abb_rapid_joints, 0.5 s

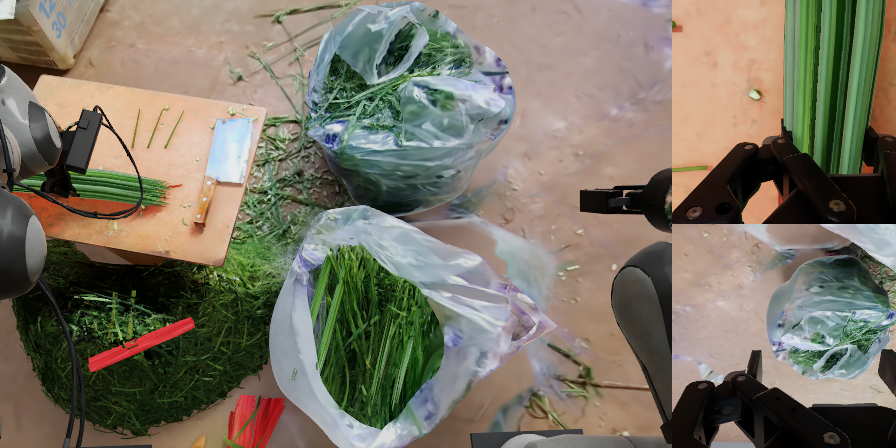R joints -3 -63 -7 -160 -2 126 -7, 351 -433 791, 48 2 -88, -2 100 1, 88. L joints -17 34 26 -114 -23 143 -57, 595 483 428, -1 1 -100, -99 13 1, 50. Camera 38 -48 1460, 39 -1 -92, -3 -100 -1
T_ROB_R: MoveAbsJ [-3.2,-62.8,-6.5,-160.3,-1.8,125.6,-6.9], vmax, fine, tool0;
T_ROB_R: g_MoveTo 87.6;
T_ROB_L: MoveAbsJ [-16.8,33.9,25.8,-114.4,-23.3,142.8,-57.3], vmax, fine, tool0;
T_ROB_L: g_MoveTo 50.3;

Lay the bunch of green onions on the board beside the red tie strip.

T_ROB_L: MoveAbsJ [-15.1,36.2,24.1,-113.2,-25.0,144.3,-55.9], vmax, fine, tool0;
T_ROB_L: g_MoveTo 26.6;
